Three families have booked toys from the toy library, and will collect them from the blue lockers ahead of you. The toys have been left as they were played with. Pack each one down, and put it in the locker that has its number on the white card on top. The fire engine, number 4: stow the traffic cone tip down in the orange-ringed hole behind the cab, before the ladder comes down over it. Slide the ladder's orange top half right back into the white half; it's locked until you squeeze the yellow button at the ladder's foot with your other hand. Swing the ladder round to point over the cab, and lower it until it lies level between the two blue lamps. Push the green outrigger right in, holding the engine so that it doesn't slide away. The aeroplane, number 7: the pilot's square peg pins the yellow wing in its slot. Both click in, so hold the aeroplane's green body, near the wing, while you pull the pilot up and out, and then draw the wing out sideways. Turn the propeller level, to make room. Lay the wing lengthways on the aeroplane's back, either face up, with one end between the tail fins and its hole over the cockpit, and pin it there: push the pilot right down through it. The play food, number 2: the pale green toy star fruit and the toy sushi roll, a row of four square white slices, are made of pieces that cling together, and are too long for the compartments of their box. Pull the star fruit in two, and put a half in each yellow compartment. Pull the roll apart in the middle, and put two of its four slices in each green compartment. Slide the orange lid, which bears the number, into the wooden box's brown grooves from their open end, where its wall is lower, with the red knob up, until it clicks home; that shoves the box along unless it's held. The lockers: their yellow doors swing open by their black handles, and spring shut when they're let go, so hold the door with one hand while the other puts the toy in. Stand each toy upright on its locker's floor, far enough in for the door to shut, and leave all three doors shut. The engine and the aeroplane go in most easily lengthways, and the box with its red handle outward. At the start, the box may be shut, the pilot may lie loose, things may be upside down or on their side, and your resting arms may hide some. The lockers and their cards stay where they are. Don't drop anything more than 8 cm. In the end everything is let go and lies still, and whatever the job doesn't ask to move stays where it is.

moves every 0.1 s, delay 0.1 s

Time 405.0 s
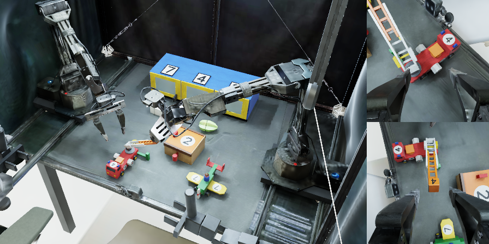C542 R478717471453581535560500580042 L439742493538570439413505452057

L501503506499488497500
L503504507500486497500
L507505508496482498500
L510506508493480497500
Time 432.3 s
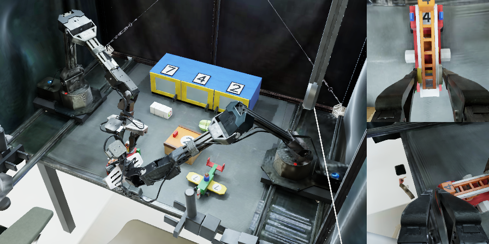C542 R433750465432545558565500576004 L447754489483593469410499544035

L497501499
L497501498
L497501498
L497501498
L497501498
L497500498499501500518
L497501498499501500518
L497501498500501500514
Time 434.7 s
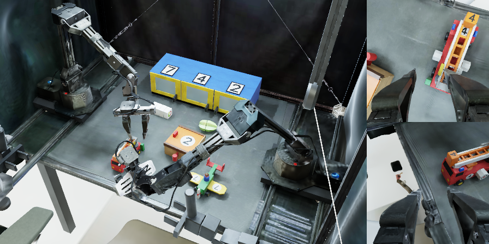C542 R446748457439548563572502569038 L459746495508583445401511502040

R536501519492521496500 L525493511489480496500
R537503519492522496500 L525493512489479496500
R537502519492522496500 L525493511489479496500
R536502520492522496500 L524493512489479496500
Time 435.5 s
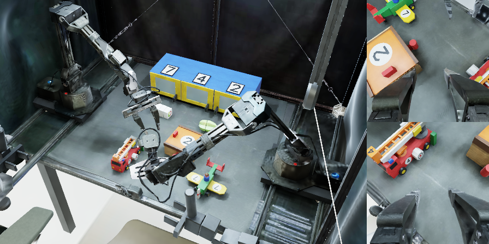C542 R472750468481566572597505522040 L475742500545564437413514453040

R537504521492522496500 L520495512490482498500
R537503521492522496500 L519495511490483499500
R536504521492522496500 L518497511491483499500
R535506521493521496500 L518498511491483500500
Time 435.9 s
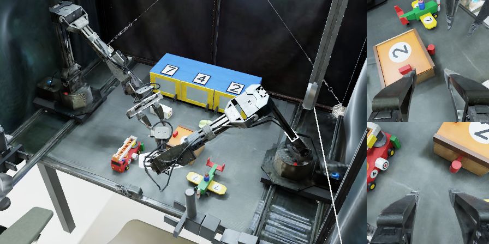C542 R483751473498573568600503499040 L480740503557556440423512438040

R527513522495515496500 L517499509490483500500
R518517521497508497500 L516499508490484499500
R510514517499504498500 L511500504493489499500
R506509510 L512500504492489499500
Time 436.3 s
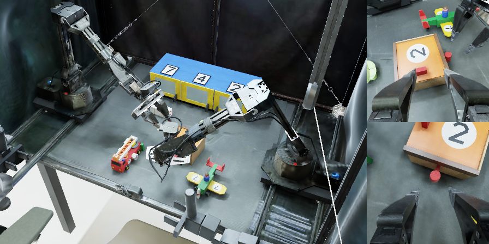C542 R491754480510577563599500484040 L486739506569549447436507424040

R505505504 L513501505492488499500
R504504504 L511501504494490499500
R503503504 L507505500497495499500
R503503504 L506507498
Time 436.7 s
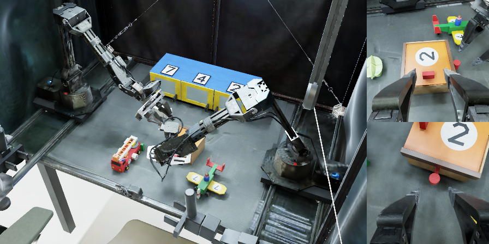C542 R491755480511577563599500483040 L490739508576545452446501416040

R503503504 L506508497499499499500
R503502503 L506506498
R502502502 L506506497
R501502501 L507505496
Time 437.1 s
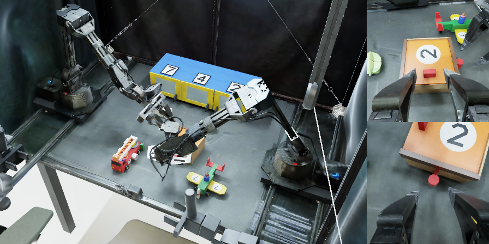C542 R492756481512577563598499483040 L491742508576545454448500414040

R501502501 L506502496
R501501501 L506498496
L505496496
L506495497
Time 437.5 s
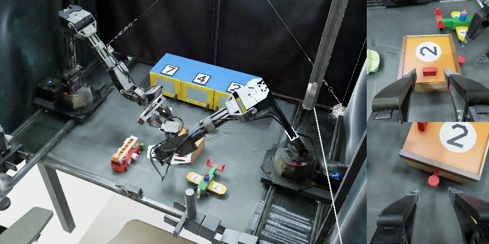C542 R492756481512577563598499482040 L491744508576545454448500414040

L505496497
L505495496
L503497497
L503498499
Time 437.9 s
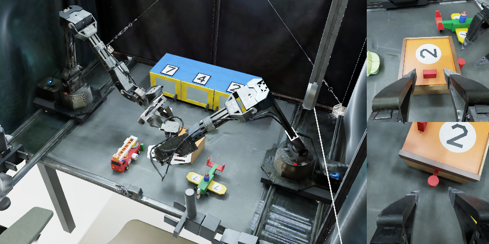C542 R492756481512577563598499482040 L492744507577544453448500415040

L502498499
L501499500
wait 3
R501505504 L502505498
R502508508 L504510497499500499500
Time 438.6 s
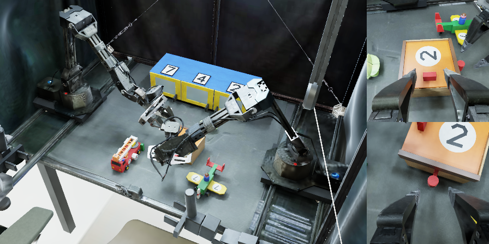C542 R492756482512577563598499482040 L493744506577543453448501415040

R502509509 L504513497
R501506508500501501500 L503508496
R500505505 L502508497
R499505504 L503507498
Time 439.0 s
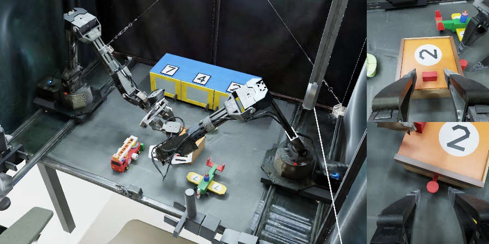C542 R493759484513577563598499481040 L494747505577542453448501415040

R500505504 L502509498
R501506504 L502508498
R500505505 L501506497
R500503502 L500503499
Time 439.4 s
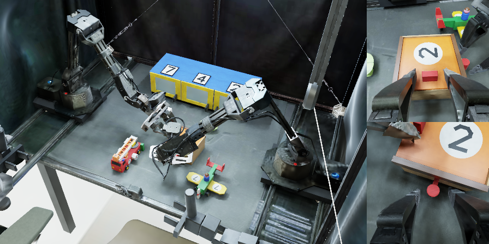C542 R493761486513577563598499481040 L495750505577542453448500415040

R499501501 L500501500
hold
hold
R499500500500500500460 L499501499500500500460
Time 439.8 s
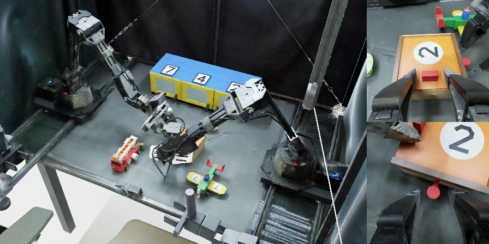C542 R494761486513577563598499481040 L495750505577542453448500415040

R499500500501500500460 L499501499500500500460
R499500500500500500475 L500500500500500500475
R499499500500500500484 L499502499501501500477
R500499500500500500484 L499500499500501500477
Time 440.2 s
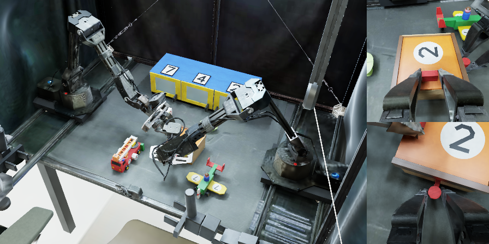C542 R494762486513577563598499481018 L495750505578542453448500415024

R499499500500500501484 L499501499500501500477
hold
hold
hold
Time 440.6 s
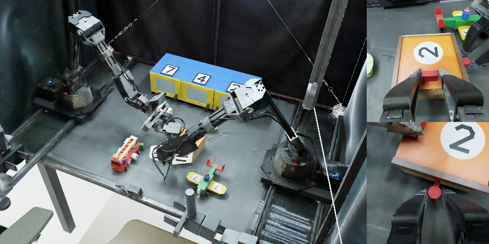C542 R494762486513577563598499481018 L495750505577542453447501415024

hold
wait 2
L495501502
L491500505
L484500509
